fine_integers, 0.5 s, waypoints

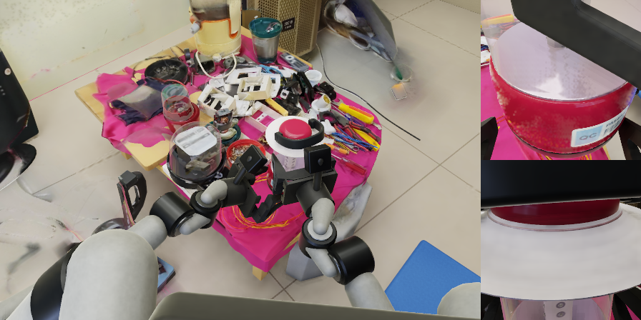R 462 -29 232, 94 34 -1, 34 -94 0, 75. L 454 3 142, 49 -81 -34, -86 -52 -1, 89. Camera -42 46 794, 65 4 -76, 7 -100 1
46237,-2860,23180,-20407,-3619,-20229,7516,45408,282,14234,19037,-10821,13466,8935

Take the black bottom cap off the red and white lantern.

46261,-2914,23185,-20410,-3620,-20223,3388,45517,-285,13924,19012,-10978,13362,8935
